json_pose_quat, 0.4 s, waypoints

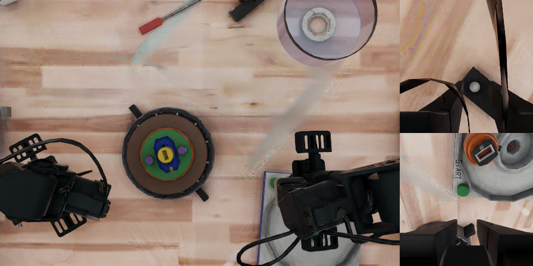R -89 -153 130, -10 32 -94, -99 -5 9, 21. L -97 282 30, -13 22 -97, 87 49 -1, 21. Camera 4 6 856, 0 0 -100, 1 -100 0
{"right": {"position": [-0.089, -0.153, 0.130], "rotation": [0.081, -0.708, 0.685, 0.148], "gripper": 0.021}, "left": {"position": [-0.097, 0.282, 0.030], "rotation": [0.114, -0.500, -0.856, -0.063], "gripper": 0.021}}

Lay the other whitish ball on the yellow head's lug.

{"right": {"position": [-0.088, -0.152, 0.129], "rotation": [0.079, -0.709, 0.685, 0.146], "gripper": 0.020}, "left": {"position": [-0.099, 0.284, 0.022], "rotation": [0.113, -0.510, -0.850, -0.065], "gripper": 0.022}}
